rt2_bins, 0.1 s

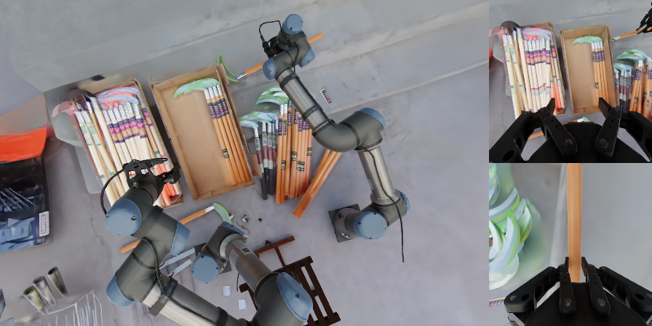R 923 -198 241, 25 7 -97, 94 24 25, 29. L 390 397 515, 50 -5 -86, -6 -100 2, 88. Camera 193 140 1295, 20 -4 -98, -24 -97 -1

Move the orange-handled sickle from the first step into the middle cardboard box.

0 126 120 138 128 128 128 255 143 114 129 126 125 112 19
